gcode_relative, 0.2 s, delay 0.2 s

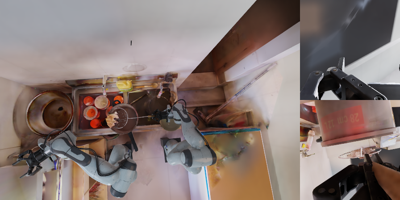R 330 -61 224, 1 97 -24, -98 6 19, 11. L 78 767 674, -52 81 29, -83 -56 7, 87. Camera 267 -11 1568, 16 -5 -99, -11 -99 3

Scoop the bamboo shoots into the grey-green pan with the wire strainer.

T1 G91 G1 X-6.3 Y-21.5 Z3.4 A-0.1 B-0.1 C-0.2 S0.0
T2 G91 G1 X0.0 Y0.0 Z0.0 A0.0 B0.0 C0.0 S87.5
